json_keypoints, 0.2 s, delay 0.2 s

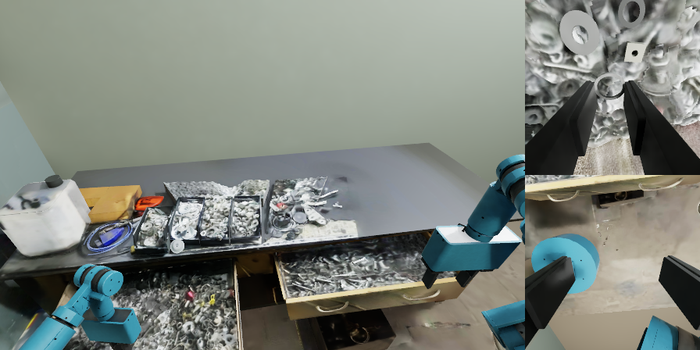R 376 -416 182, -1 -1 -100, 4 -100 1, 72. L 362 417 -157, -20 -8 -98, -11 -99 10, 22. Base. Camera 54 -2 707, 81 0 -58, 0 -100 0
{"right": {"points": [377.2, -415.6, 301.8, 374.1, -370.5, 181.5, 377.6, -462.4, 182.1]}, "left": {"points": [386.5, 426.6, -39.4, 360.1, 396.3, -154.5, 364.6, 438.2, -158.7]}, "base": [0.0, 0.0, 0.000]}

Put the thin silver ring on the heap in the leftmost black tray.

{"right": {"points": [377.3, -415.6, 301.6, 374.0, -370.4, 181.3, 377.7, -462.3, 181.8]}, "left": {"points": [409.6, 417.3, 28.6, 390.0, 388.4, -88.1, 393.5, 429.4, -91.5]}, "base": [-0.1, 0.0, 0.000]}
